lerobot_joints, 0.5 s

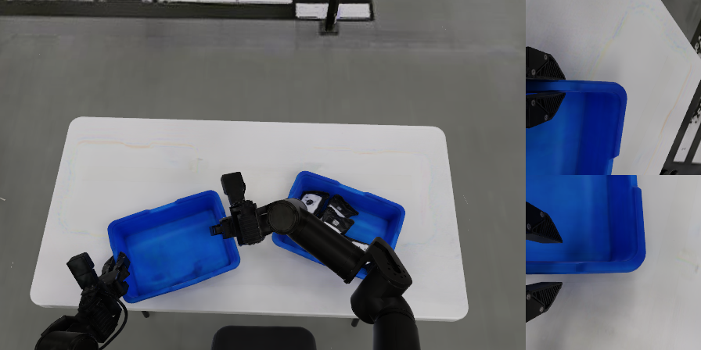R joints -54 -9 64 -74 -109 50 -55, 463 109 63, 24 32 -92, 35 -91 -22, 46. L joints 39 39 17 -126 73 26 32, 369 390 55, 72 10 -69, 35 -91 23, 14. Camera 44 -16 1341, 41 2 -91, 3 -100 0
{"right_j1.pos": -54.0, "right_j2.pos": -9.3, "right_j3.pos": 63.6, "right_j4.pos": -73.8, "right_j5.pos": -109.0, "right_j6.pos": 49.9, "right_j7.pos": -55.1, "right_grip.pos": 45, "left_j1.pos": 39.0, "left_j2.pos": 38.9, "left_j3.pos": 16.6, "left_j4.pos": -125.7, "left_j5.pos": 73.5, "left_j6.pos": 25.8, "left_j7.pos": 31.9, "left_grip.pos": 13}

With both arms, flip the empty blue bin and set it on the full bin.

{"right_j1.pos": -54.5, "right_j2.pos": -8.9, "right_j3.pos": 64.8, "right_j4.pos": -71.4, "right_j5.pos": -107.3, "right_j6.pos": 49.4, "right_j7.pos": -52.2, "right_grip.pos": 2, "left_j1.pos": 39.0, "left_j2.pos": 38.9, "left_j3.pos": 16.6, "left_j4.pos": -125.7, "left_j5.pos": 73.4, "left_j6.pos": 25.8, "left_j7.pos": 31.9, "left_grip.pos": 0}
